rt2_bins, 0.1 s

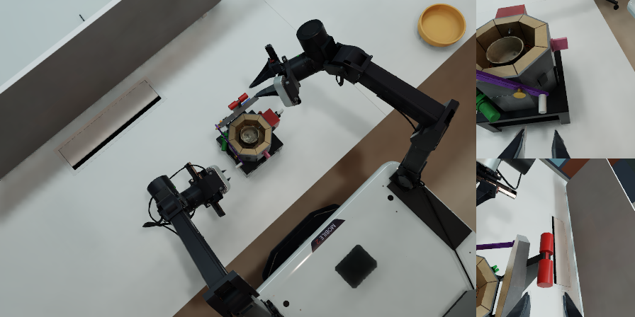R 453 -74 327, 37 85 -37, 75 -4 65, 27. L 374 122 160, -5 -87 -48, -98 15 -16, 22. Camera 204 200 1200, 17 -13 -98, -69 -73 -2

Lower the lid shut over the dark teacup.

0 128 128 128 128 128 128 175 128 127 126 127 130 129 187
